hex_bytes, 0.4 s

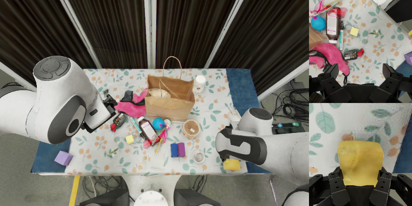R 347 831 56, 1 92 -38, 100 -2 -1, 58. L -205 599 190, 0 100 0, -76 0 -65, 84. Camera 872, -1 92 38, 100 2 0

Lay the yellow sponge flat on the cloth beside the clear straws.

7FA7FD80A80980880B52780080080080080080000A
